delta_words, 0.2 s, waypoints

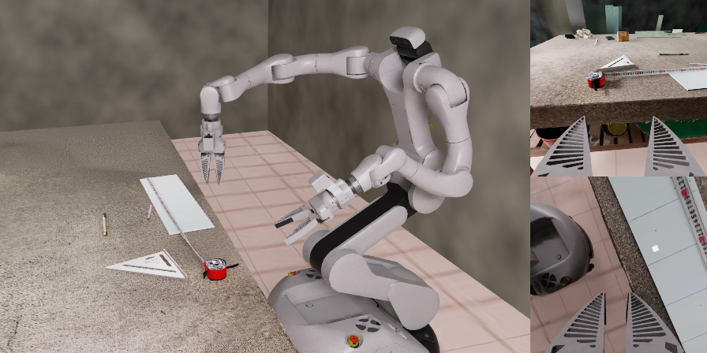R -199 749 2007, -1 100 0, -100 -1 5, 36. L 55 740 1536, -83 53 -20, -23 0 97, 104. Base. Camera 812, 0 34 94, 100 0 0

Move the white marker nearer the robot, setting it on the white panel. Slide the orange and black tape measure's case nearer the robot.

R right 0 tipaway 0 close 1 L right 0 tipaway 0 close 1 B510499504
